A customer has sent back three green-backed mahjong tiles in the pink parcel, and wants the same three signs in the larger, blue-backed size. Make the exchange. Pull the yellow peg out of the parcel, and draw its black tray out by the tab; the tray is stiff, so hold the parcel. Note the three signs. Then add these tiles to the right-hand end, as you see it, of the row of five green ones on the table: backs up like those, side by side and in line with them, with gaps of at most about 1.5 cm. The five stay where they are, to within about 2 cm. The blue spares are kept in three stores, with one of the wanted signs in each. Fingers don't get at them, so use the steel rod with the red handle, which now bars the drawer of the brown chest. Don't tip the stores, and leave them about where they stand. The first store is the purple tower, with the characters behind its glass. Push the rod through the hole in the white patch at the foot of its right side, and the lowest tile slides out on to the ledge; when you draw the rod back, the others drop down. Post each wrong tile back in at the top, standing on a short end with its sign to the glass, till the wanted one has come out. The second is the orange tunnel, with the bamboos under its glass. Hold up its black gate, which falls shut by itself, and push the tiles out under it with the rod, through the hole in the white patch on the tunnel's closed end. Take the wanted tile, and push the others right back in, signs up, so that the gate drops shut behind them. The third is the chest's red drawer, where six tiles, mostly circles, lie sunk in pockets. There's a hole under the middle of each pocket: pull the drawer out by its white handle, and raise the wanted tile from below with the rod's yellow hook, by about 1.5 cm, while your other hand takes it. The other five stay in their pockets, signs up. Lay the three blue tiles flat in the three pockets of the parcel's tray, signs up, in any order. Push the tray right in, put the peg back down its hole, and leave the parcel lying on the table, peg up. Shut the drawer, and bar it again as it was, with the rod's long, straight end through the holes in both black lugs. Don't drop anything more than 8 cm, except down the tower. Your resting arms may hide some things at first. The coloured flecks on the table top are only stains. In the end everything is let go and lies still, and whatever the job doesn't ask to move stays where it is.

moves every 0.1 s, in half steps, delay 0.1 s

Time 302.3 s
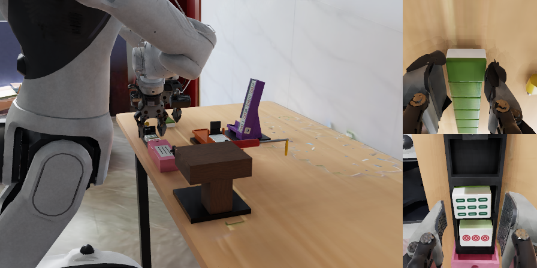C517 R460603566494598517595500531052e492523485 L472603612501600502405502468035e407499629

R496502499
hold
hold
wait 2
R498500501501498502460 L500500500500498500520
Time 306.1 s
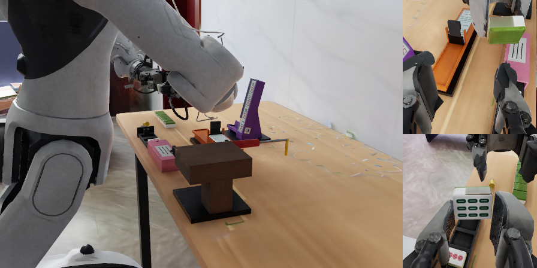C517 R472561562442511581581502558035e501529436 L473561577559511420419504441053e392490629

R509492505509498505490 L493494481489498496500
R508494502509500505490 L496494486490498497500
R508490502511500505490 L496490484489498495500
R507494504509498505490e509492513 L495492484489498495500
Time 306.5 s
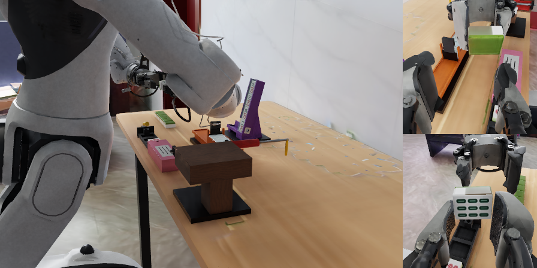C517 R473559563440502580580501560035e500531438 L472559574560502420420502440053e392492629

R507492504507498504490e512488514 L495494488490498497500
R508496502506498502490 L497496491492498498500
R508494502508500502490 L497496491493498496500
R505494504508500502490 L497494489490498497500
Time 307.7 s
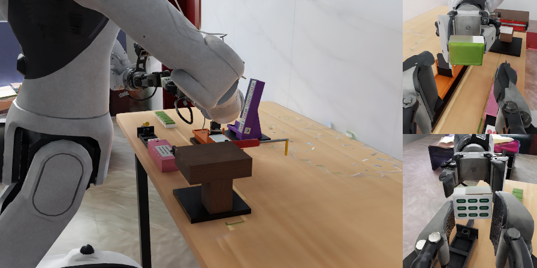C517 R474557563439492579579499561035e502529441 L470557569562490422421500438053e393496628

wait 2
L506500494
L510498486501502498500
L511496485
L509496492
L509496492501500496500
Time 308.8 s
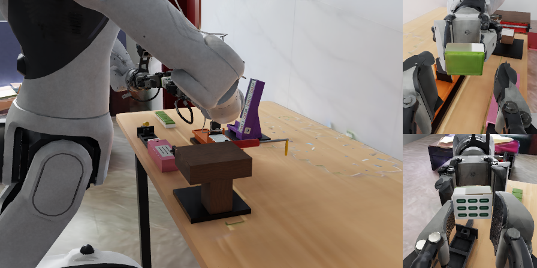C517 R475557563439492579580499561035e502529441 L473557566561489422421501438053e394498628

L505496497
L502496499
L502496499
hold
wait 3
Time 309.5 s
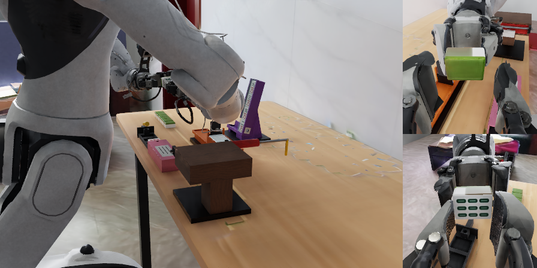C517 R475557563439492579580499561035e502529441 L474556565561489422421502438053e394498628

hold
hold
L500500500500500500460
L500500500500500500460
L500500500500500500460
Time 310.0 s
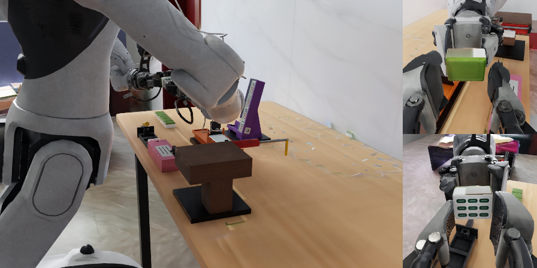C517 R475557563439492579579499561035e502529441 L474556565561489422421502438038e394498628

L500500500500500500466
L500500500500500500466
L500500500500500500466
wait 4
R500500500499500502518
R500500500499500502518
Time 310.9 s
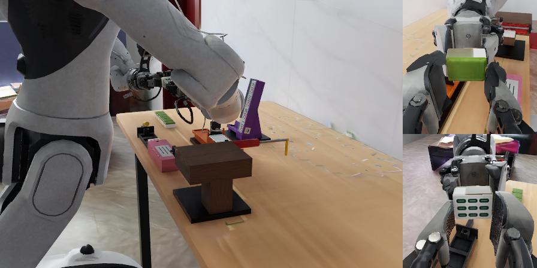C517 R475557564440492579580499561036e502529441 L474556565561489422421503438035e394498628

R500500500500500500515
hold
hold
hold
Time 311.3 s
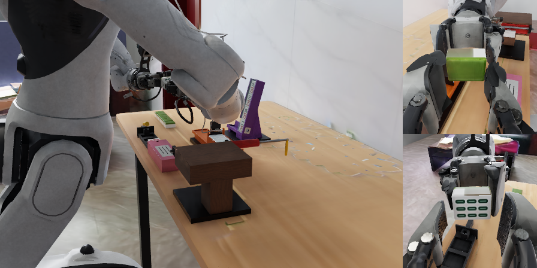C517 R475557564440492579580499560052e502529441 L474556565561489422421503438035e394497628

hold
R502510486491500495500 L497512522509502505490
R506518475482502490500 L497524545520504510490
R503522476476504489500 L508530555529504515490
R491524483473504485500 L518528550531504516490
R484522485471504485500 L522526544531504514490
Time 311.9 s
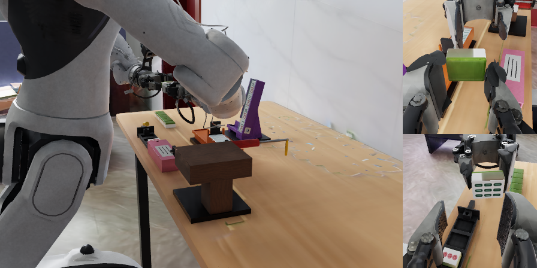C517 R476561560441505581581501559052e504526436 L474561571559503419419504441035e393494629

R484522485471504485500 L522526544531504514490
R484522485471504485500 L522524544531504516490
R483522486471504485500 L522524544533504516490
R485522487471504485500 L521524542531504514490
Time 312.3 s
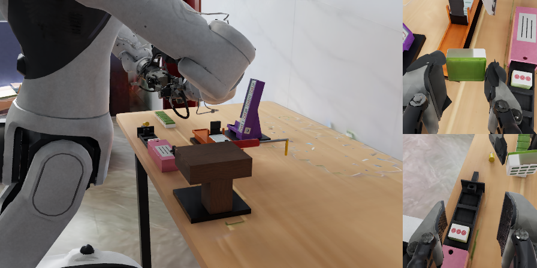C517 R473567557448532579584505554052e506522432 L478568581554532422417507445035e393489630

R485524489473504485500 L519522539531504514490
R484524491473504485500 L514526536531506516490
R481524492471504487500 L515522534531506514490
R481522494471502485500 L511524531531504514490
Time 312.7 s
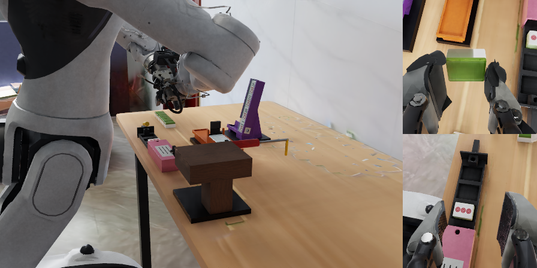C517 R472573555455551573587506549052e508520433 L480574588546553429414508450035e393487630

R482524497471502485500 L509522526529504515490
R484526499471504485500 L506524523529506515490
R484526499471504485500e498508547 L506524521529506515490
R481528500472502487500e496510553 L501524517529504515490
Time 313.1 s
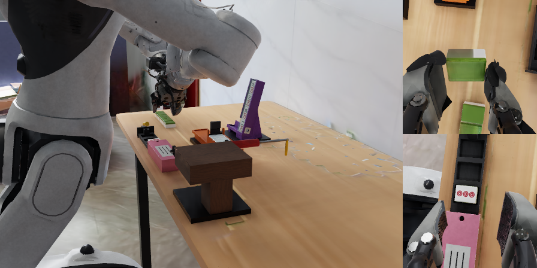C517 R470579554466574559590506544052e510519442 L481581596535576445411509456035e395487631

R482528505472504487500 L498522514531504514490
R486532504471504485500 L495524509531506516490
R488530507471504485500 L494524506529506515490
R489532507471504485500 L492526506529506515490
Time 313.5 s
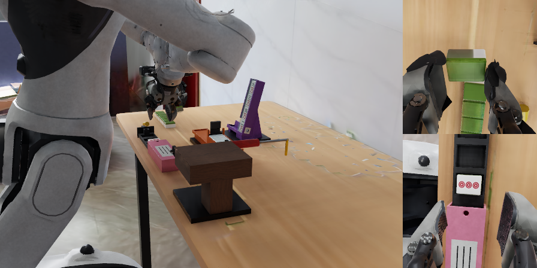C517 R467584554475586545591505540052e509519453 L480587600524589462409508459035e398489631

R488532507471504485500 L488526505528506517490
R491520503481502492500 L494514498516504509490
R493518504485502493500 L494514498512504508490
R498522501480504490500 L490518505517502512490
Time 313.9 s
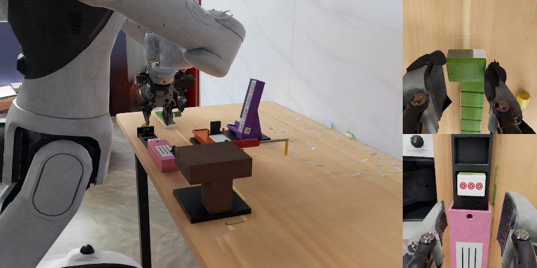C517 R465590556486595528593504536052e506519468 L477592602513597480407506464035e403492631

R491520503482502490500 L492518500518504510490
R495512503491500495500 L499510498509502505490
R498512499491500495500 L497508497507502504490
R498514499487502494500e494482534 L496510505511502505490
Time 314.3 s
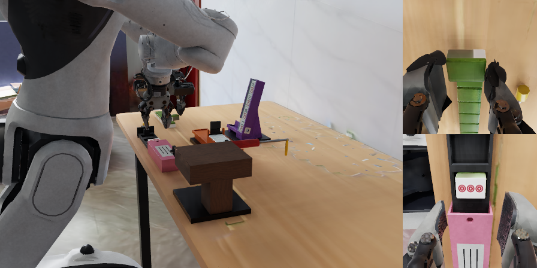C517 R465593556491598519594502534052e503518475 L476595603507599491406504466035e406495630

R493514502487502494500e492478539 L494512500510502507490
R501512502488502492500 L496512501510502507490
R500514500487502494500 L495514503512502508490
R498510499493502496500 L498508501507500504490
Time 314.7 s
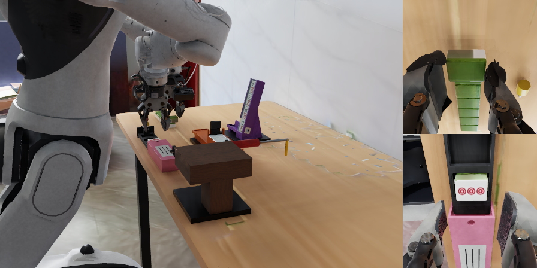C517 R464596556496599510595500532052e501516482 L475597604502600500405502468035e408497630

R496504499 L499504498e510492501
R497504497e503488505 Le508490502
R499502498e503488505
R504502499
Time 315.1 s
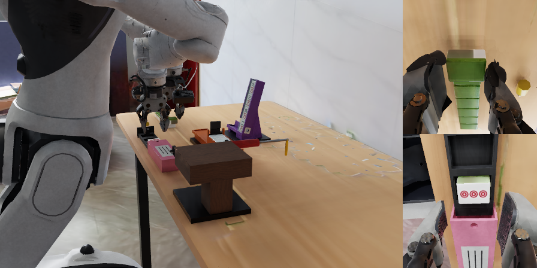C517 R464597557497600508595500532052e500515484 L475598604501600502405502468035e410497630

R501502498
hold
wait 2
R499512498499498502500 L500510500
R499520498 L502516501
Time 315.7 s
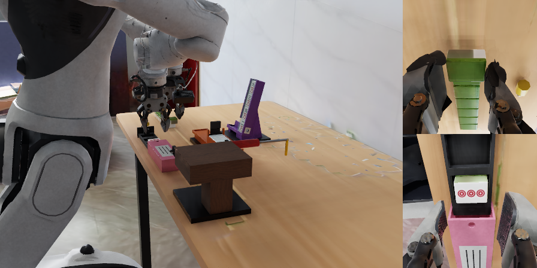C517 R464597557497600508595500532052e500514484 L475598604501600501405502468034e411497630

R499524498498498499500 L500518500
R499516498 L499512498
R496512499 L499510498
R498514499 L499512498499502502490
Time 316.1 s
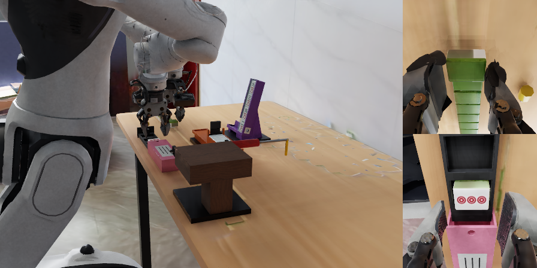C517 R464600556497600508594500533052e499515485 L475601604501600501405502468034e411498629

R496516499499498502500e499496504 L498514499
R496516499e498494506 L498514499
R502514499 L498514499
R502510499 L499510498
